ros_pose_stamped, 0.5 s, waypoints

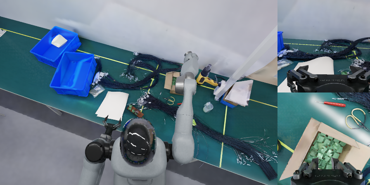R 665 -369 167, 5 -1 -100, -29 96 -3, 31. L 306 208 168, 95 -18 -24, -18 -98 1, 102. Camera -119 -12 1398, 46 2 -89, 3 -100 -1
right_pose: {position: {x: 0.6647, y: -0.3688, z: 0.1671}, orientation: {x: -0.146, y: 0.989, z: -0.009, w: 0.026}}
right_gripper: {position: 0.0308}
left_pose: {position: {x: 0.3056, y: 0.2082, z: 0.1684}, orientation: {x: 0.785, y: -0.068, z: 0.613, w: 0.059}}
left_gripper: {position: 0.1018}

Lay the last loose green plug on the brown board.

right_pose: {position: {x: 0.6689, y: -0.3809, z: 0.0393}, orientation: {x: -0.181, y: 0.983, z: -0.014, w: 0.023}}
right_gripper: {position: 0.0307}
